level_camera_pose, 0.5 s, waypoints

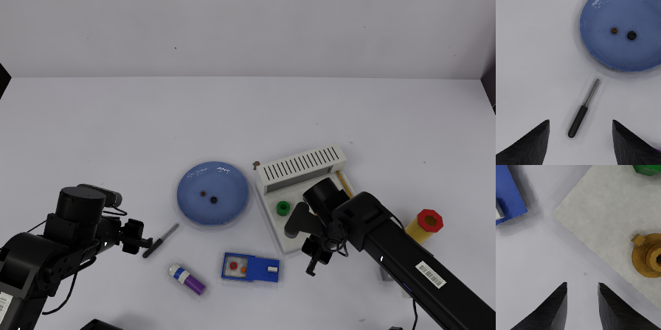R 148 774 264, -14 98 14, 49 -6 87, 23. L -244 661 264, 15 82 55, 96 0 -27, 48. Camera 877, 0 85 52, 100 1 0
R537694316486598514549494587023 L439665316515582555596500473048

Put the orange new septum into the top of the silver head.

R505701309496600503522498598023 L438664315515582556596500473050
